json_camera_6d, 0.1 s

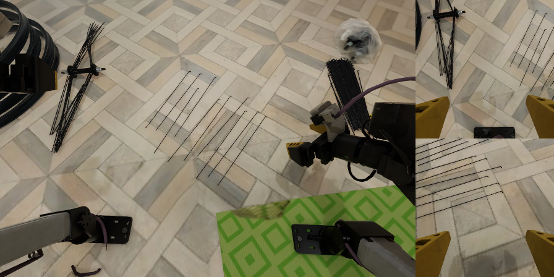R 261 -5 466, -43 -23 87, 80 -54 25, 94. L -357 -111 335, 4 -5 100, 100 1 -4, 94. Camera 553, -1 -40 -91
{"right": {"position": [0.261, -0.005, 0.466], "rotation": [-0.410, -0.810, -0.419, 0.805, -0.538, 0.252], "gripper": 0.094}, "left": {"position": [-0.357, -0.111, 0.335], "rotation": [0.012, -0.999, -0.047, 0.999, 0.014, -0.042], "gripper": 0.094}}

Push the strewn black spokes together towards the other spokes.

{"right": {"position": [0.233, -0.006, 0.480], "rotation": [-0.438, -0.715, -0.545, 0.706, -0.649, 0.284], "gripper": 0.094}, "left": {"position": [-0.357, -0.111, 0.335], "rotation": [0.012, -0.999, -0.047, 0.999, 0.014, -0.043], "gripper": 0.094}}
